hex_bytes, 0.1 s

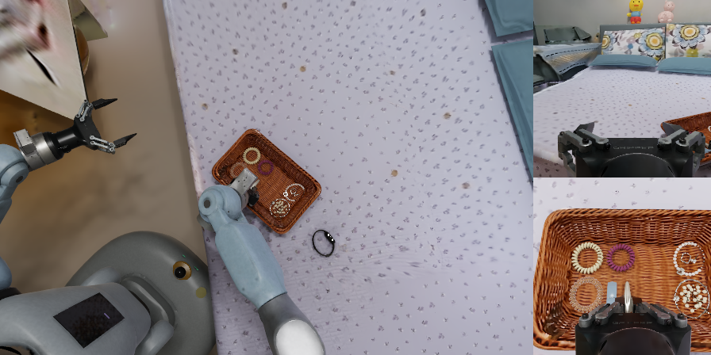R -41 1146 129, 22 94 25, 76 -1 -65, 11. L -353 918 282, 83 29 48, 50 0 -86, 104. Camera 1166, 0 99 13, 100 0 0

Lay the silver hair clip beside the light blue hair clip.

8018027FA800800800C39800800800800800800000
